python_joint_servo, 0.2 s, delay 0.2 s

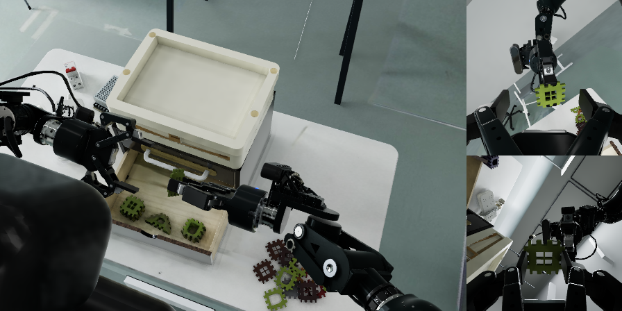R joints 77 -54 -5 102 -53 17 38, 308 -18 397, 7 99 -14, -55 16 82, 47. L joints -99 53 32 -100 -54 -56 15, 300 42 433, -2 -100 -9, -78 8 -63, 86. Camera 7 -235 1115, 47 17 -86, 35 -94 0
right.servo_j([1.338, -0.935, -0.082, 1.787, -0.929, 0.289, 0.657])
right.gripper.move(0.047)
left.servo_j([-1.722, 0.933, 0.564, -1.754, -0.941, -0.981, 0.268])
left.gripper.move(0.086)

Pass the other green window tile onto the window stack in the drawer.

right.servo_j([1.244, -0.929, 0.080, 1.864, -0.875, 0.225, 0.658])
right.gripper.move(0.036)
left.servo_j([-1.604, 0.911, 0.377, -1.793, -1.029, -0.894, 0.301])
left.gripper.move(0.088)
